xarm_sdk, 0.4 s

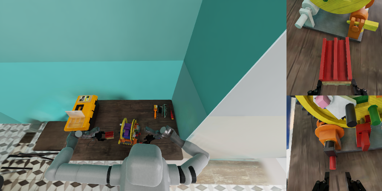R 297 -3 63, -9 73 -68, 95 -14 -27, 30. L 339 404 74, 16 -73 -67, -98 -21 0, 54. Camera -48 -1 1192, 64 1 -77, 0 -100 -1
right.set_servo_cartesian([296.5, -2.9, 63.2, -158.4, -42.9, 66.9])
right.set_gripper_position(366)
left.set_servo_cartesian([339.0, 403.9, 73.5, -179.8, -48.0, -77.7])
left.set_gripper_position(654)

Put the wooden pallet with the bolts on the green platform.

right.set_servo_cartesian([296.5, -2.7, 63.1, -158.4, -42.8, 66.9])
left.set_servo_cartesian([367.1, 370.1, 99.4, -177.8, -47.3, -80.8])
left.set_gripper_position(153)
